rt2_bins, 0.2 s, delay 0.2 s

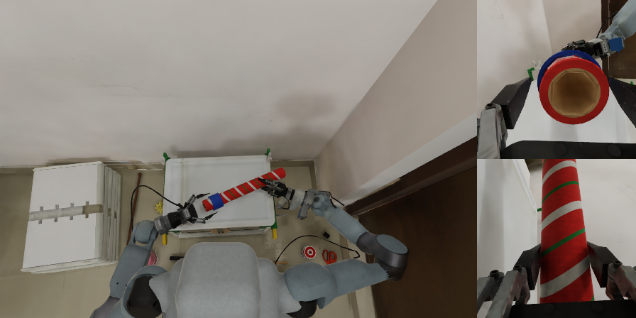R 419 -136 404, 35 93 4, 18 -10 98, 50. L 316 66 443, 41 -91 2, -90 -41 -17, 83. Camera 65 -25 1568, 37 -1 -93, 0 -100 2

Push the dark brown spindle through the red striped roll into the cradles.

0 128 128 128 128 128 128 233 118 149 132 127 128 128 41
